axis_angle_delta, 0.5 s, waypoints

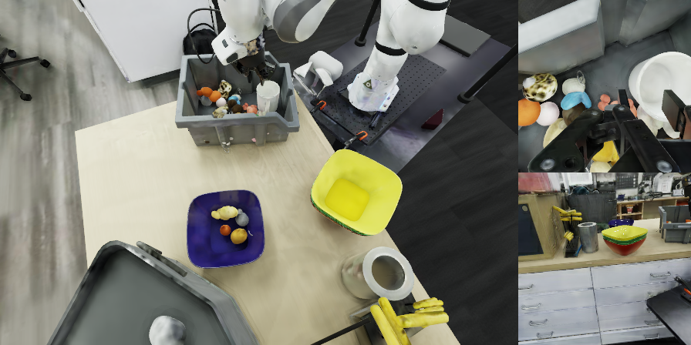R 409 -225 142, -25 -12 -96, -47 88 1, 38. Camera 818 226 703, -30 -32 -90, -73 69 0

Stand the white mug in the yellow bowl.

position: -1.1 -0.7 -5.3; rotation: -0.07 -1.00 -0.05 0.8; gripper: 3.8
